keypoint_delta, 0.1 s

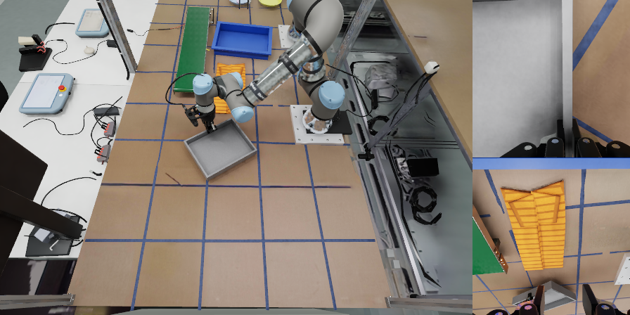R 68 697 1288, 0 79 -62, 100 -5 -5, 40. L -94 968 696, 0 100 0, -55 0 84, 9. Camera 1027, 4 87 49, 100 -4 0

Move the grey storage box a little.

R500500500504500500495500501 L488501482501499490500500513
